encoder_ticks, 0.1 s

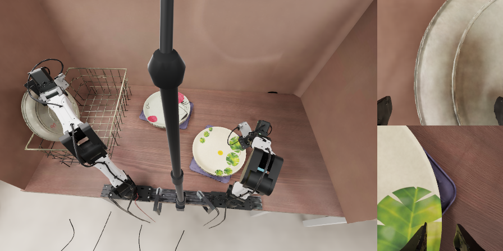R joints -21 85 44 -20 -17 -49, 330 -322 75, 53 11 -84, 46 -87 18, 21. L joints 44 104 104 -28 -19 81, 339 676 339, 35 82 -45, -18 -41 -89, 89. Camera -180 -30 964, 54 2 -84, 8 -100 2
1813,3013,2545,1818,1851,1492,21,2547,3236,3235,1729,1837,2967,89

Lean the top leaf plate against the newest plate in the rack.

1813,3013,2545,1818,1851,1492,20,2559,3214,3208,1766,1878,2991,90
